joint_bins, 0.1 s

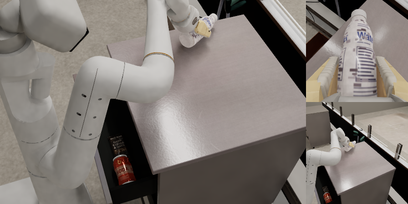R joints 23 21 45 69 -47 73 33, 674 185 46, 59 17 -79, 52 -83 21, 68. Camera 111 -797 1018, 22 58 -78, 93 -36 0

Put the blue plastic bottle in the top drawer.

128 126 129 128 129 130 128 89
